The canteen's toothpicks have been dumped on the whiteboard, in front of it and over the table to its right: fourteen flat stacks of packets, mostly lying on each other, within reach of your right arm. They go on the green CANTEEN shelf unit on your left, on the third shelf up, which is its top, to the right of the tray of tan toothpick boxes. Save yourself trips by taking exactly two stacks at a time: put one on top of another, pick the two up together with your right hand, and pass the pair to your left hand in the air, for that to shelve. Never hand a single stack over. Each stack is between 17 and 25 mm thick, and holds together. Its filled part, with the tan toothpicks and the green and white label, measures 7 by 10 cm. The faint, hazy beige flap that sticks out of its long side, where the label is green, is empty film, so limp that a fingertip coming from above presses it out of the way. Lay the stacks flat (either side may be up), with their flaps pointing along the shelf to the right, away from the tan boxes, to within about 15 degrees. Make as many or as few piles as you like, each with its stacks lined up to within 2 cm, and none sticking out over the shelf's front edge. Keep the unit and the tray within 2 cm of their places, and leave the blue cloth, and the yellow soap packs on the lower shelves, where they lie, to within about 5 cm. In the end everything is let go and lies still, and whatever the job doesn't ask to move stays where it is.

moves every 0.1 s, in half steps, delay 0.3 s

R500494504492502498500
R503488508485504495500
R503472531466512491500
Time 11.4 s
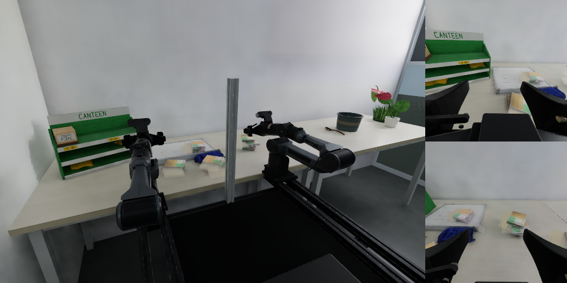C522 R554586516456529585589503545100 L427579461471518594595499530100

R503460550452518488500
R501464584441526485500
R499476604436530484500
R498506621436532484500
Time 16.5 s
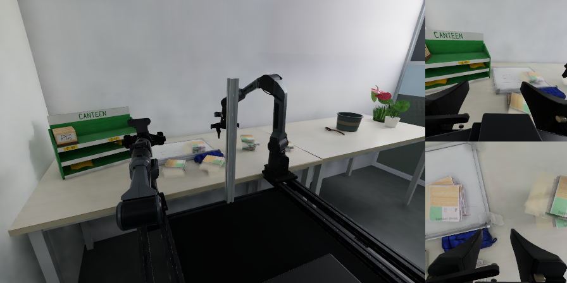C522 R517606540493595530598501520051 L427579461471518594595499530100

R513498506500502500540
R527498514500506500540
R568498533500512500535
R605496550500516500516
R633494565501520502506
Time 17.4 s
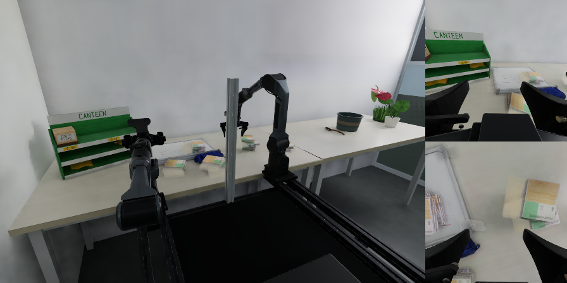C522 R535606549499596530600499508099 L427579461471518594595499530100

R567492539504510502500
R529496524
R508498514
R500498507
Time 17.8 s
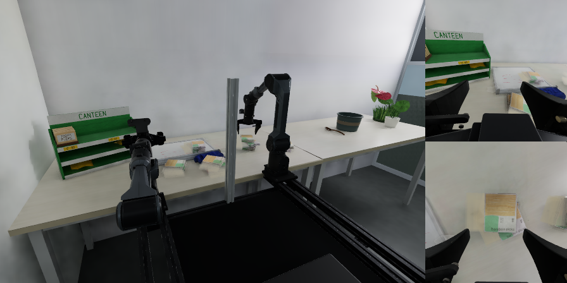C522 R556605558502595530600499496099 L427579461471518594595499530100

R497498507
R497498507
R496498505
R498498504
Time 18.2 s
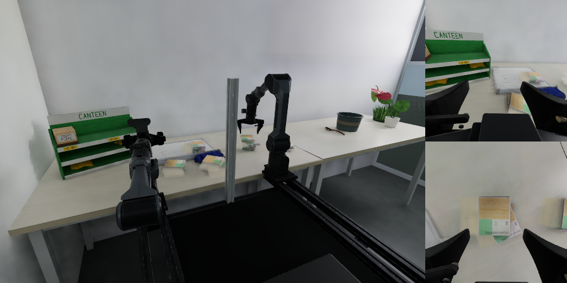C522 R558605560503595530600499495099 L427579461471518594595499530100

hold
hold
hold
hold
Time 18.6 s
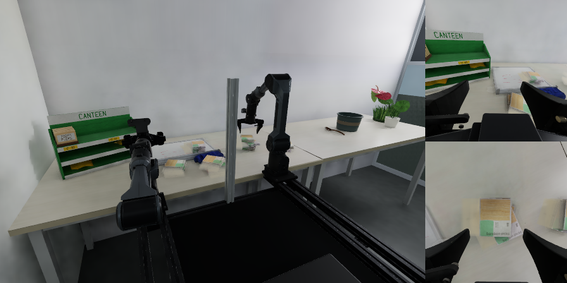C522 R558604560502595531600500495099 L427579461471518594595499530100

R498516501
R497534502
R494558501
R496576498497498499500
R498568497
R500554496
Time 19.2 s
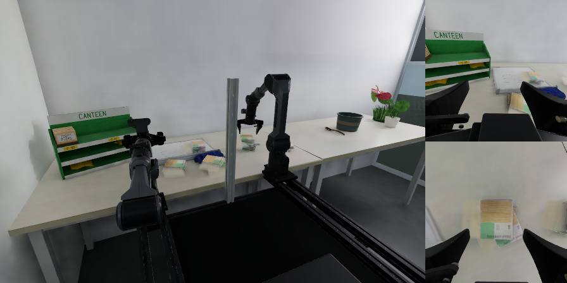C522 R557607561501595532600501496099 L427579461471518594595499530100

R500530496500500500492
R499516494499500498492
R500508493499500498485
R502508492499500498485
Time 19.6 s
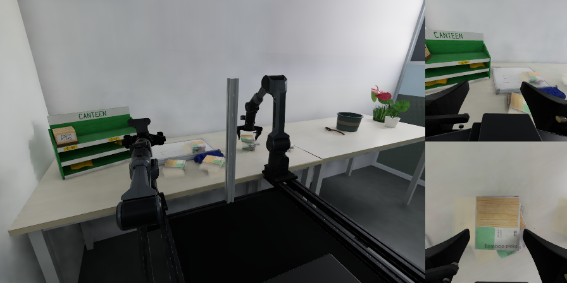C522 R557617562500595531600501497098 L427579461471518594595499530100

R502508492497500499485
R501508490497500499485
R500506493497500499485
R500504493499500498485
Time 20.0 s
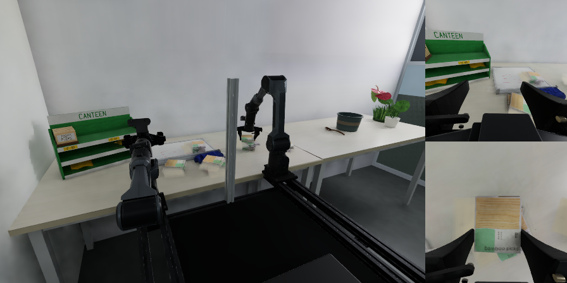C522 R557617562500595532600501496078 L427579461471518594595499530100

R501504494499500498485
R501504494497500499485
R504502495497500499492
R501502494497500499492
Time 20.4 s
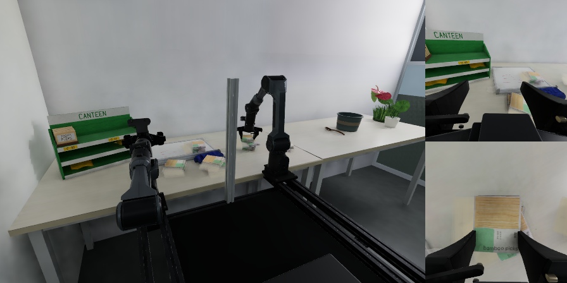C522 R557618562500595532600501496069 L427579461471518594595499530100

R501502494497500499492
R500502496
R501486494
R501468497
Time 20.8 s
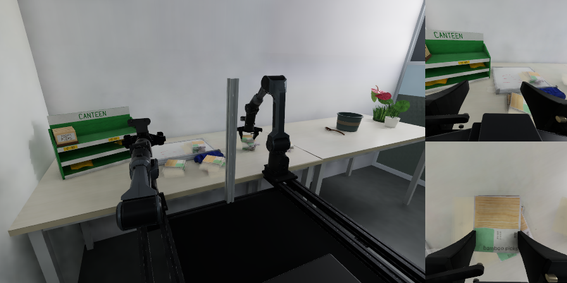C522 R557618562500595532600501496069 L427579461471518594595499530100

R483452487500498500490
R460436485503494501490
R413438474507488503490
R378448463509484504490
R355462449510480505490
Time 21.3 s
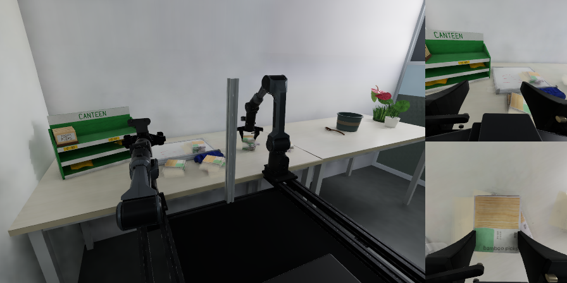C522 R557616558502596527600499497069 L427579461471518594595499530100

R350466445510480505490
R354466448509482506490
R359466452509482506490
R392472466508486505490
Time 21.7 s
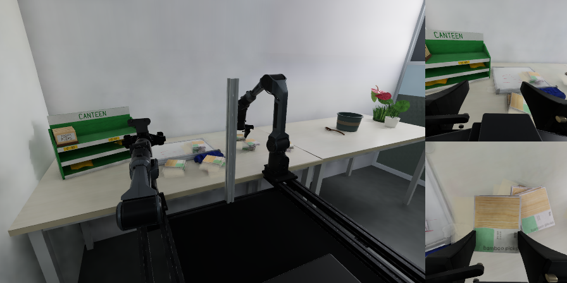C522 R538611548500596526600498508069 L427579461471518594595499530100

R421480479508492505490
R456482497505498504490
R476484508505500504490
R487484513505500504490
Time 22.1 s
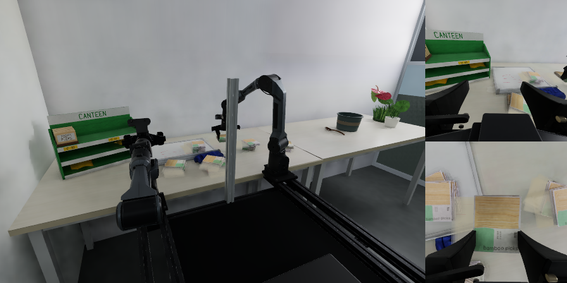C522 R518609538496596528598499518069 L427579461471518594595499530100

R487484513506500506490
R487484513506500506490
R487484513506500506490
R489486512505500504490
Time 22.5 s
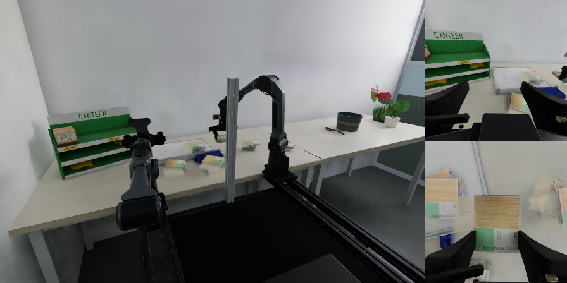C522 R515609537496596528598498519069 L427579461471518594595499530100

R492488510
R494492506
R498496504
hold
hold
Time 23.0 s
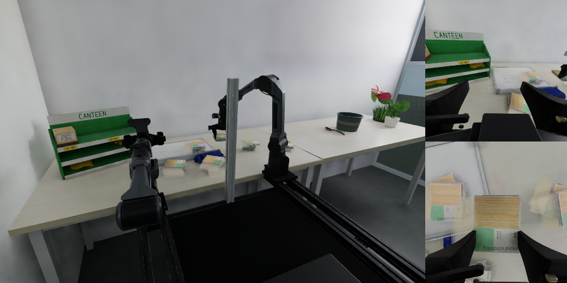C522 R514607538495595529598500519069 L427579461471518594595499530100

hold
R485502502
R470502505
R433506509503500501490
R403512511
R375516515502500499490
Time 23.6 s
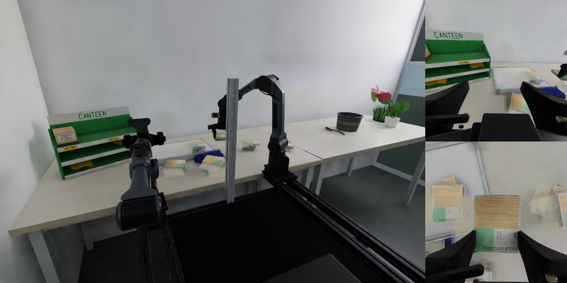C522 R513607539494595530598500519069 L427579461471518594595499530100

R361518516
R381528513501500497490
R407536509
R450542503
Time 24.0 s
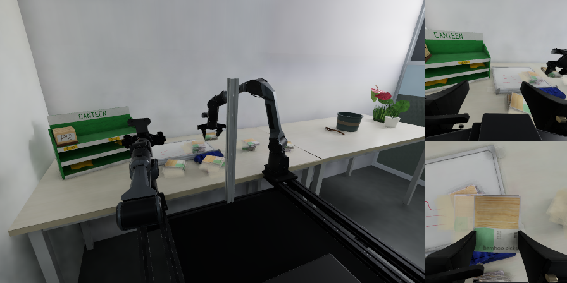C522 R495608543492594532598501519069 L427579461471518594595499530100

R482540502
R502526499499502498524
R503514501500502500524
R502506499500500500516
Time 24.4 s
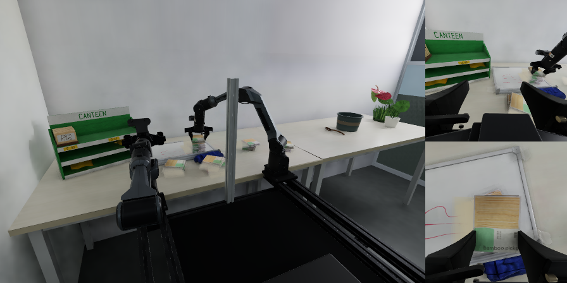C522 R479614544492594533598501520069 L427579461471518594595499530100

R505506497
R507508496
R507508496
R505506497
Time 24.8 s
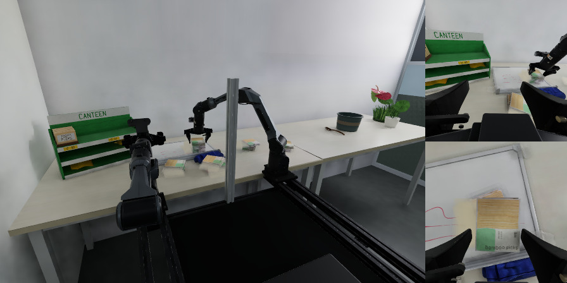C522 R479615544492594533598501520092 L427579461471518594595499530100

R504510495
R501514494
R502524492
R501530490
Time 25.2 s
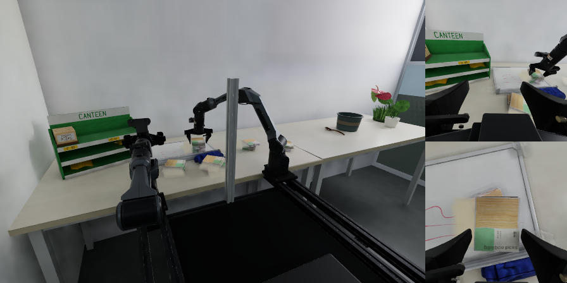C522 R479616544493594533598500520092 L427579461471518594595499530100

R501532490502500499500
R501530490
R500522493502500499492
R500514496500500500492
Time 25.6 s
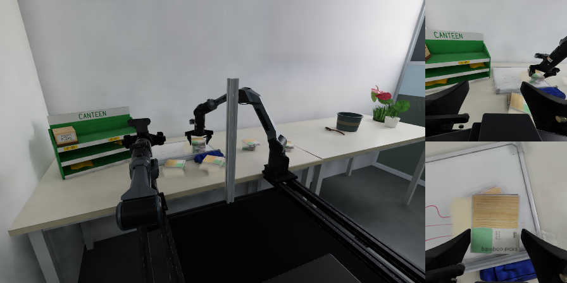C522 R480618543493594533598501519092 L427579461471518594595499530100

R501510497499500498485
R501508497499500498485
R501508497499500498485
R501508497499500498485
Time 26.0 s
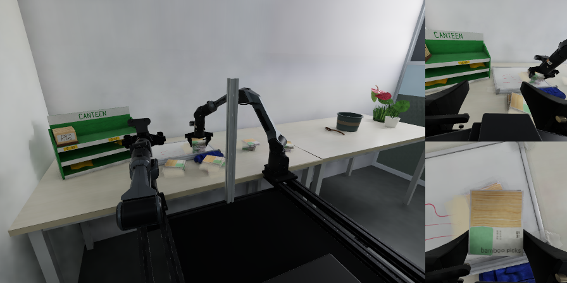C522 R480620543492594534598501519082 L427579461471518594595499530100

R502508499499500498485
R502508499499500498485
R502506499499500498492
R502506499499500498492
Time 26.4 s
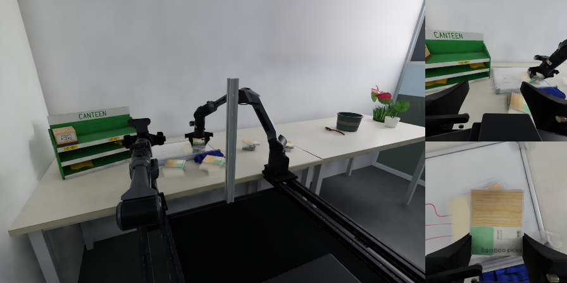C522 R480621543492594534598501519071 L427579461471518594595499530100

R502506499499500498492
R502504499
R502488499
R502472499
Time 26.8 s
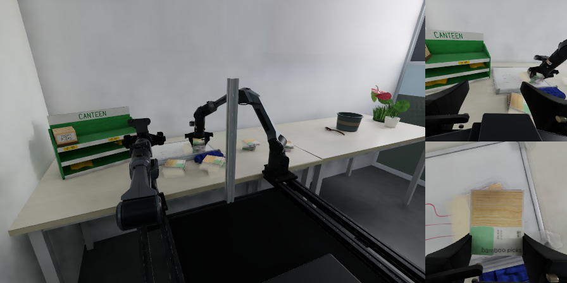C522 R480621543492594534598501519070 L427579461471518594595499530100

R503436498 L504498502492504503500
R502398496 L509496506486506504500
R509388485502480503490 L521492518469518510500
R512384478506462510490 L532486529454528517500
R522412463507438512490 L547484541443542519500
R531442455507424512490 L555484550442550520500
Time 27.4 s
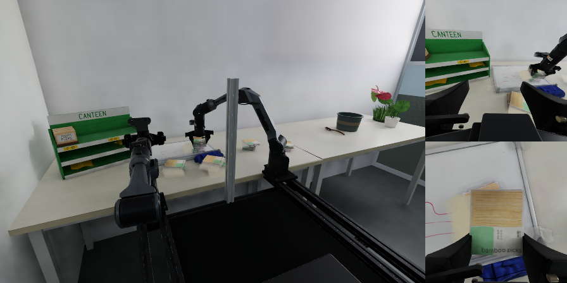C522 R482616541497595532598497520070 L428579462473523593596501528100

R534460453507416515490 L561490556445556518500
R518464472507440515490 L546496540462542512500
R516462473508440516490 L551496544465548508500
R520458468509434518490 L562498553464556506500
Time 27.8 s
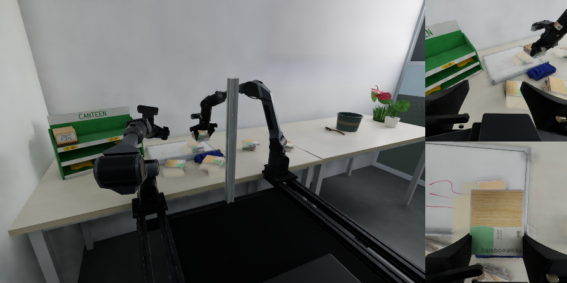C522 R487607534485595528586499551070 L435576468489548587598517503100

R530458458511418517490 L573498568460568508500
R532460454511414517490 L582502571465574505500
R531460452511414517490 L588506572469578500500
R534462453512414519490 L592514572475580494500
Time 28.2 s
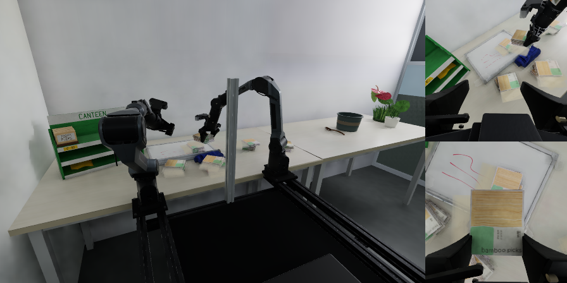C522 R493606528473594519562502579070 L443576476509566574593521470100

R536462449511412517490 L596516570479582489500
R536466449508416516490 L592522565483578485500
R535468450507420515490 L590522557488574481500
R526470462506440513490 L570518541492556484500
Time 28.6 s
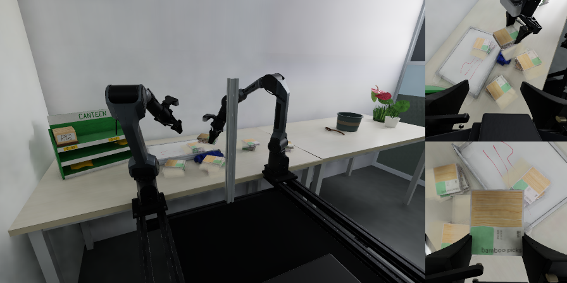C522 R500604519462592503517504598070 L456578489535578551572513432100

R516472473505458511490 L554514525496540486500
R506474487504478510490 L532504510498522489500
R499476494504490510490 L520500502499512494500
R496476498504498510490 L513496499500506496500
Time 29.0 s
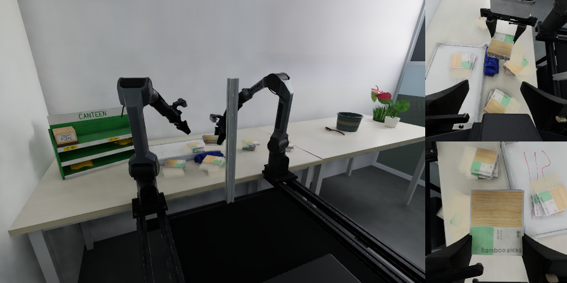C522 R506602512460591487476503597070 L468582499555578530543504410100

R494476499503500508490 L511496498
R496476500503500508490 L511498498
R494478501503500508490 L508498497
R496482500501500506490 L508498497
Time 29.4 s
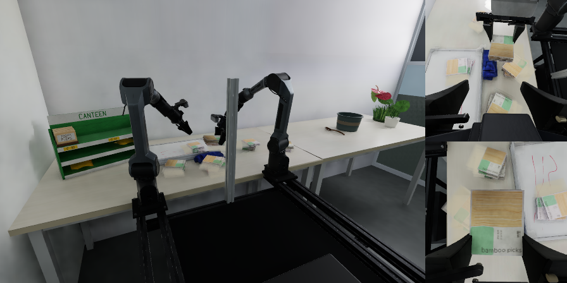C522 R507602511460590484469503595070 L470583500558577527538504408100

R496488500 L504498500
R498492501
R498496501
R497496502
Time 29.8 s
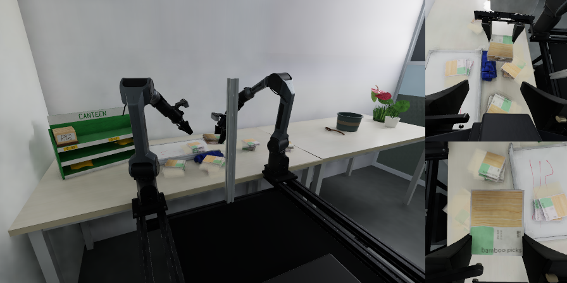C522 R507600511458589485469501595070 L471583500559576526537503407100

hold
hold
hold
hold
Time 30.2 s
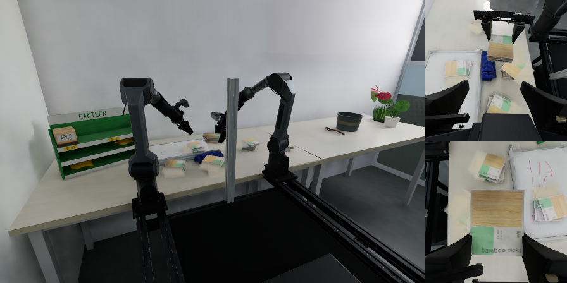C522 R507599511457589485469501595070 L471583500560576526537502407100

hold
L513504501
L525508506498502501500
L560518517497504502500
L585526530496504505500
L599538537497502507500
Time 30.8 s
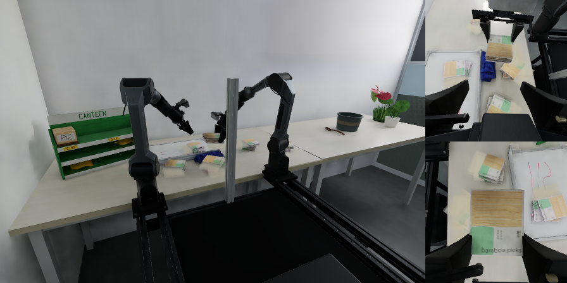C522 R506599511457589485469501595070 L472583500560576524535502407100

L600548539499500506500
L575558533501498506500
L552562526502496503500
L528552522504494502500
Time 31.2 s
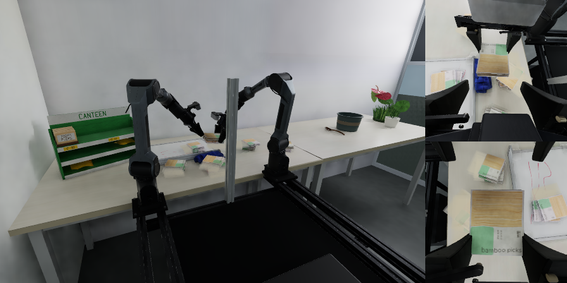C522 R506599511457589485469501595070 L487588502560578518530499405100

L516542518503494501500
L506526510504496502492
L500518504501498502492
L497510502501498502485
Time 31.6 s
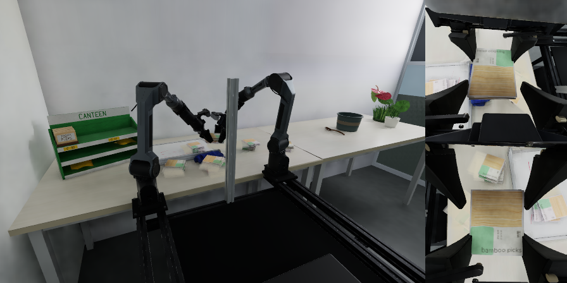C522 R506599511457589485469501595070 L496597506559579518530499405100

L496508500501498502485
L494506501501496502485
L494508501501496502485
L496506500501498502485
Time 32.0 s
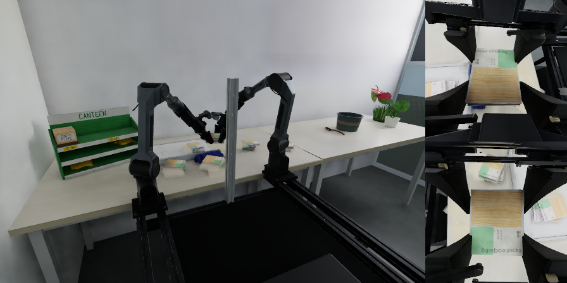C522 R506599511457589485469501595070 L497599506559578518530499405085

L496504498499498503485
L496504498499500503485
L496504498499500503485
L496504498499500503492
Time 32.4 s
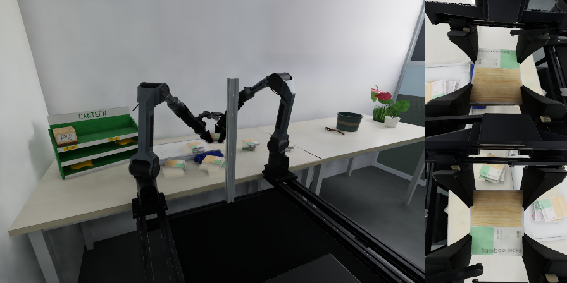C522 R506599510458589485469501595070 L497599507559578519531500405071

L497504499499500503492
L497504499498500501492
L497504499
R501500502500502500531 L497504499
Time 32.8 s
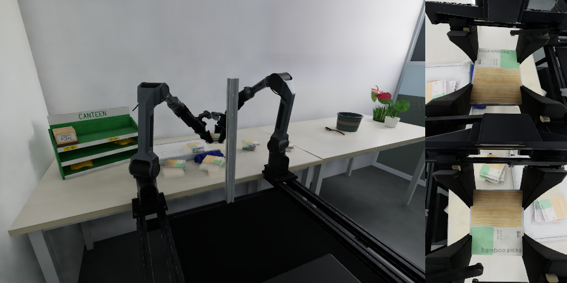C522 R506599510458589485469501595070 L497599507559578519531500405070

R501500502500502500531
R503500501500502500521
R502502499 L504488507
L505484508504498495490
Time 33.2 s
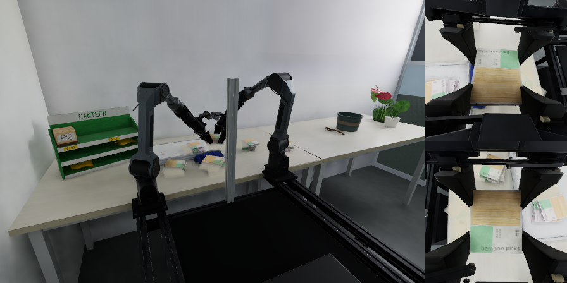C522 R506599510457589485469501595088 L497600506558580518531500405070

R502502499 L505484508504498495490
R502502499 L505486508
R503502498 L495474503
R503504498 L483462499
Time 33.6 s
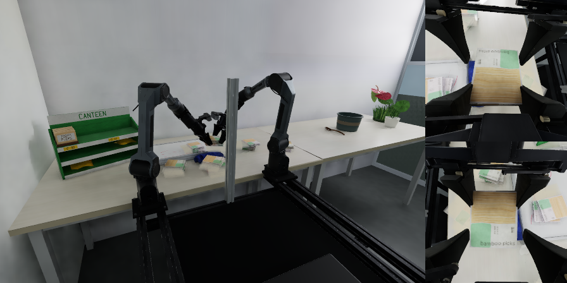C522 R506599511457589485469501595099 L496601506557580517530499405070

R514506508499508498500 L454432491504496500490
R525506517499516498500 L431412480503496501490
R552510541498538497500 L399424474501472502490
R575514559496554493500 L379444472500450500490
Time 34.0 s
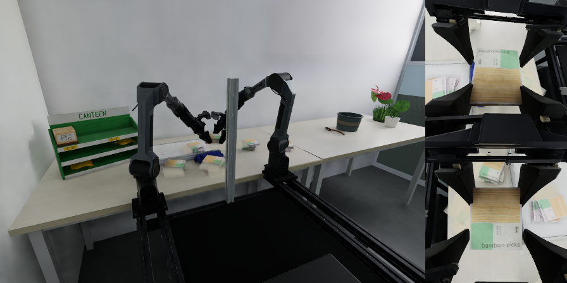C522 R507599511457589485470501595099 L495598506558579520532500405070

R597516576496568490500 L368474474499430498490
R609516583496574490500 L364496479500422500490
R613518587498578489500 L364504486503418501490
R615518586496580490500 L362504487504416500490
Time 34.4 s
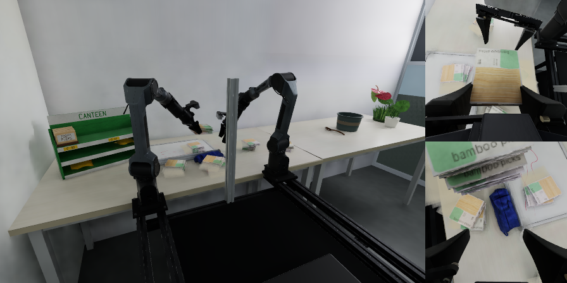C522 R515600517456590494492503600099 L479585503554578532548502412070

R615518586496580490500 L360502488504414500490
R615516586496580490500 L360500488506414501490
R615518586495578489500 L360500488506414501490
R617522585495578489500 L359498487506414501490
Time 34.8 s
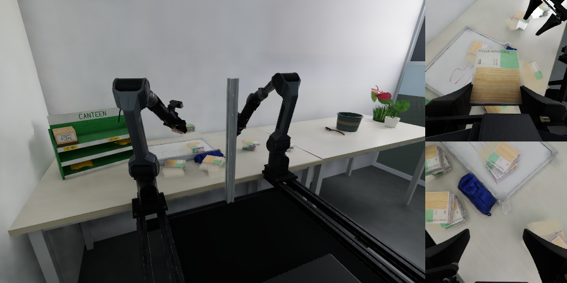C522 R533602531462592511537505593099 L458584501536577553582502443070

R611530584495574489500 L358496485507414500490
R606536582496572490500 L358496485508416502490
R581536565497554492500 L360494484508416502490
R559530548500538493500 L361492485508416502490
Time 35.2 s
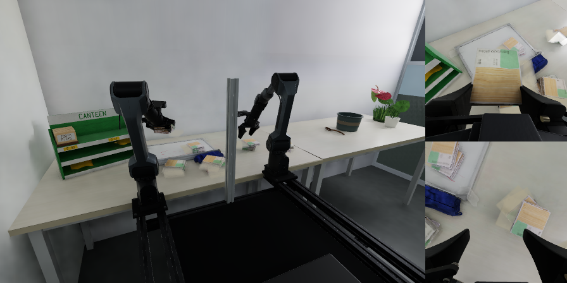C522 R551605545474594523574504567099 L436583498507576565599502488070

R531518528501518494500 L367490484509420504490
R517508515501508497500 L374490487509426504490
R508504509 L402490495509444504490
R505502508 L428488502508460505490
